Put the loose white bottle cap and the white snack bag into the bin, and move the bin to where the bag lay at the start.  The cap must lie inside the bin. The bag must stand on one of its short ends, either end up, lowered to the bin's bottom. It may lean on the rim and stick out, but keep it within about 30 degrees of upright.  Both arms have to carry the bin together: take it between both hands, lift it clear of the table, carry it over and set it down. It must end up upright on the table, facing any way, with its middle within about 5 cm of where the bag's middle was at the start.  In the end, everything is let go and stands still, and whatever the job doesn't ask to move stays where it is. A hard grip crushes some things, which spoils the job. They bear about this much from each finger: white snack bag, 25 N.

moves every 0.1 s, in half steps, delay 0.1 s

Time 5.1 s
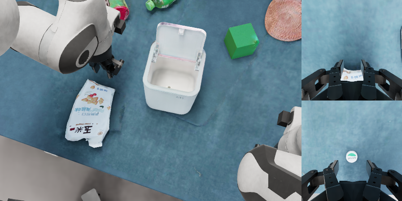C569 R567695281500600500596500471055e542546211 L461699347500600499592499461036e424554276

R499524496500490500500 L505512507
R499520496500492500500 L502512506
R498516494 L502512506
R498514494 L501510504
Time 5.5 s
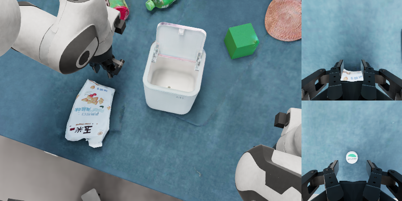C569 R567697281501600500597499475055e543546213 L461700348500600499592500462036e424554276

R499510496 L503508503
R499510496 L503504501
R501510496
R501510496
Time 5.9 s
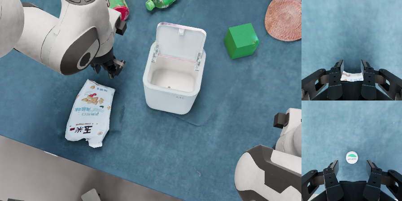C569 R567697281501600500597499475055e543546214 L461701348500600500593500462036e425555278

R498508494
R499504496
hold
hold
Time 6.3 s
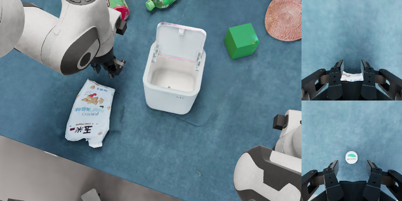C569 R567699281501600500597499476055e543546216 L461701348500600500593500462036e425555278

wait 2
R498504501 L497506499
R498510501 L497514499
R497524499 L496532495
R497538499 L496550489
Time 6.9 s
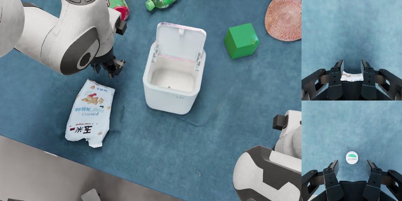C569 R567699281500600501597500476055e542546217 L461701348500600500592500462036e425555278

R499550498 L494550477
R501556497 L491542467
R502554499 L489524451
R503548501 L487508439500504500500
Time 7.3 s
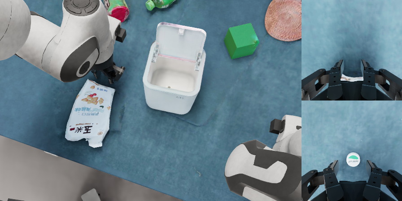C569 R567705280499600502597501475055e541548225 L460708346500600500592500462036e426557281

R503536508 L485498427500506500500
R504526511 L483490417500508500500
R507516513 L481484411502510499500
R507508513 L480482407502512499500
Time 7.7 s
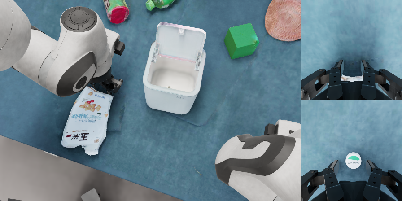C569 R566710279501600500597499476055e539550233 L459710337500600499592500460036e426556280

R505504513 L479482405502512499500
R503502514 L478484408502514499500
R500502513501498502465 L477486417502514499500
R500502513501498502465 L478488427502512499500
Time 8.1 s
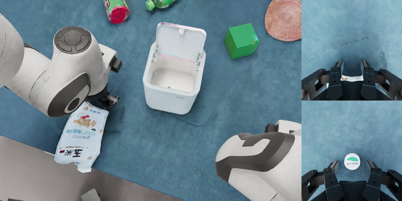C569 R567710279501600500597499476053e539550234 L457710326500600499590500456036e425553274

R501502510499500503469 L483490445502510499500
R502504506498500501478 L486490460502510499500
R499504503498500501487 L491490474502508499500
R498504501498500501491 L494490483502506499500
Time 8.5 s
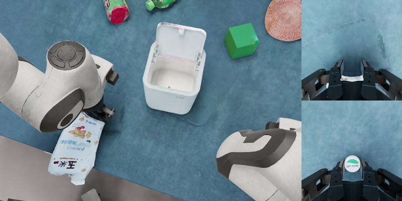C569 R567710281501600501597500476029e539551234 L456710319500600499589500454036e425552271

R497494499498500501491 L497486491
R497484499498500501491 L499484496
R489460506 L498470505500502494500
R479434514 L498456513497500486500
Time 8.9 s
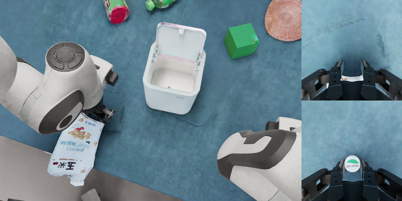C569 R568710281501600500597499478029e540550233 L456709319500600500589500454036e425551269

R462414524505504502490 L483448512495496479519
R447400531508506506490 L467446508493494475519
R441400531510506505490 L460448499493494475516
R436404535510504505490 L453460487493496473507
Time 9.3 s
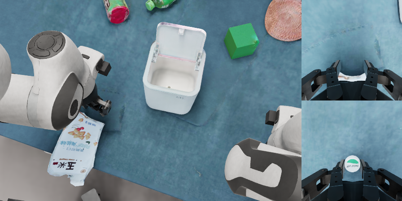C569 R566701285503600500598497478029e541547223 L455704322511599498590489458051e423549264

R433410539510504503490 L450468477494496472500
R429414540507504502490 L444476469494496470500
R442434529504504501490 L453482470496496476500
R443436531506502500490 L451484469495496474500
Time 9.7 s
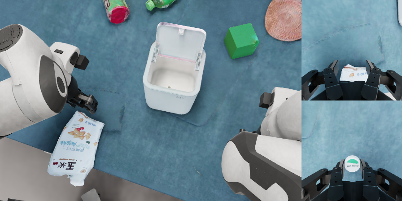C569 R558689292502600504597499477029e541545210 L448700321524597496590477463055e421547259

R444436533506502500490e513502440 L453484468496494472500
R441430536506502500490e514502444 L448484466495494468500
R449438529 L456484471498494471500
R449438529504504501490 L459484468498494471500
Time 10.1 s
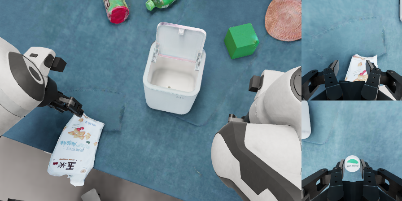C569 R551681299502600507598500478029e541545205 L439700317535594494588465468055e418547256

R447436531506504500490 L462484465499494468500
R441432536506504498490 L462484458499492466500
R448442527 L469484466500492470500
R445444530504504501490 L473486461502492470500
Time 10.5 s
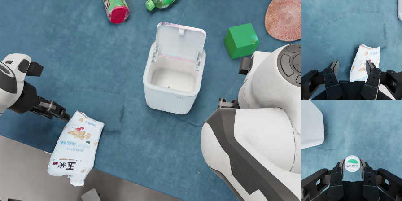C569 R544673306503600510598499478029e541545203 L432699313546589493585454473055e415546256

R442446533504504501490 L478488457501492468500
R436444540506504500490 L478488449500490464500
R444454528504504501490 L483490459502492470500
R439462532503504501490 L482492455502492470500
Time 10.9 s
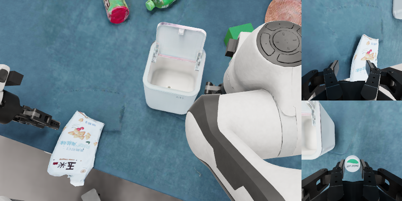C569 R537666312504599513598499479029e540545203 L427699307557582493579443479055e411546256

R436468535503506501490 L485496450502492470500
R429470544504506501490 L482498443501492466500
R441480538 L485500452501494472500
R438490541 L483500451500494470500
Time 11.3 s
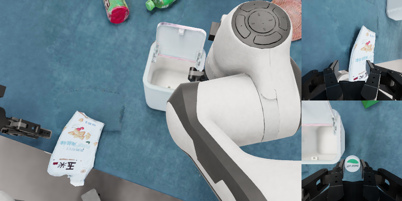C569 R528661319504599516598499479029e538545205 L423699300567574495573433484055e407547256

R435496544503506501490 L481500447501492468500
R428498553503506501490 L477500442500490464500
R443500542 L483498457503492471500
R443504543504506501490 L480502456501492466500
